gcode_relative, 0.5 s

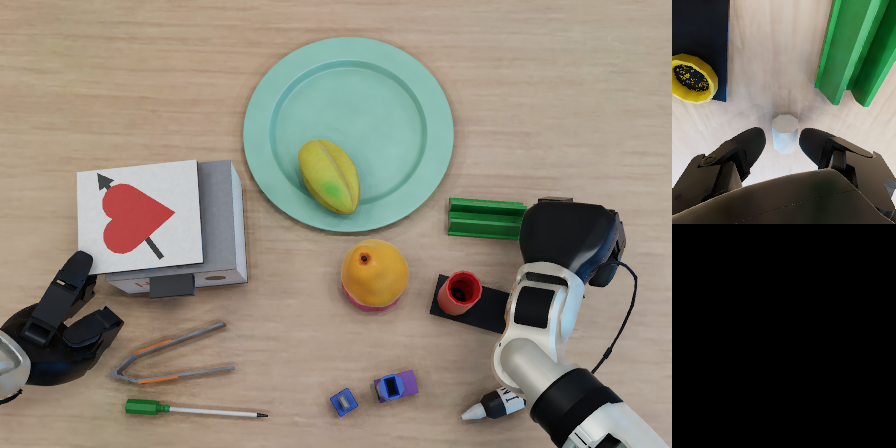R 301 -231 24, -2 -43 -90, 100 -3 -1, 29, tips -8 63 134, -9 99 128, -46 39 61. L 290 267 85, 82 -57 8, 18 12 -98, 8, tips 0 79 121, 1 93 127, 44 45 57. Camera 145 10 728, 27 1 -96, -1 -100 -2

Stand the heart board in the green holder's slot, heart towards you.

T1 G91 G1 X-1.3 Y-8.4 Z26.5 A22.4 B-2.0 C-2.8 S36.3
T2 G91 G1 X-0.4 Y0.3 Z10.0 A0.2 B0.3 C0.0 S0.0
